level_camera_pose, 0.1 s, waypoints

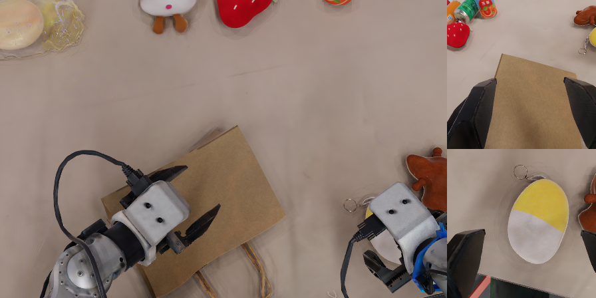R 224 738 153, -9 89 44, 81 -19 56, 82. L -33 663 189, 66 39 64, 64 15 -75, 56. Camera 817, 0 94 35, 100 0 0
R556685288491589544581481556082 L492666297566539564564515425056

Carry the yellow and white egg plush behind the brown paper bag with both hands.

R557684289491588546582480553082 L491665298565538565565516426056
